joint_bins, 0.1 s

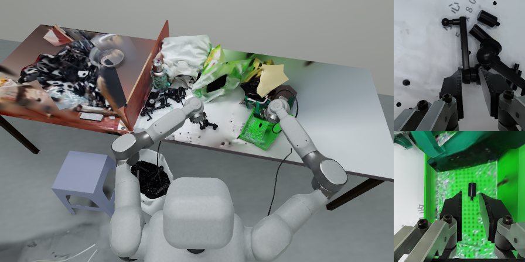R joints 29 38 -61 71 147 -32 59, 703 -381 105, 45 -8 -89, -46 -87 -16, 21. L joints -21 -77 51 -63 -151 18 -71, 691 -9 71, 37 -12 -92, 31 -92 25, 17. Camera -118 8 1173, 56 0 -83, 3 -100 2

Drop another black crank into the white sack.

128 128 128 128 128 128 128 53 130 125 129 134 130 129 133 44
